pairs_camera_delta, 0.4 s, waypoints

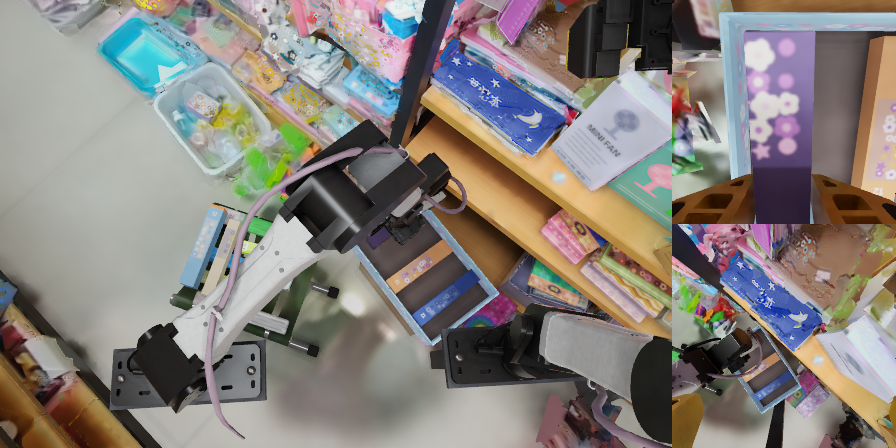R 289 -168 463, -1 -18 98, 100 -4 0, 94. L 127 -5 984, 13 17 98, 61 76 -21, 26. Camera 704, 0 -28 -96

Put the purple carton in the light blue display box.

R: position x=+0 y=+0 z=+0 rotation rx=+0.1 ry=+0.0 rz=+0.0 | L: position x=+5 y=+5 z=+9 rotation rx=+0.0 ry=+0.8 rz=+0.7 grip=-5
